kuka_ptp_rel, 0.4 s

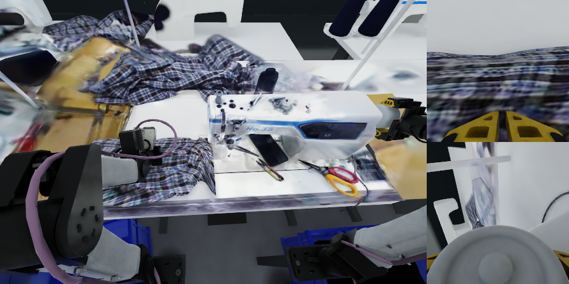R joints -49 106 75 -15 -46 58, 396 -523 173, 86 11 -49, -50 1 -87, 78. L joints 6 98 33 20 5 5, 383 277 21, 71 -1 -71, -1 -100 0, 5. Camera 20 83 596, 56 -5 -82, -6 -100 3

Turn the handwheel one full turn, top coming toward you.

R: PTP_REL {A1 -1.58, A2 2.92, A3 -14.80, A4 40.88, A5 -6.04, A6 19.45}
R: GRIP(66.4)
L: GRIP(4.7)
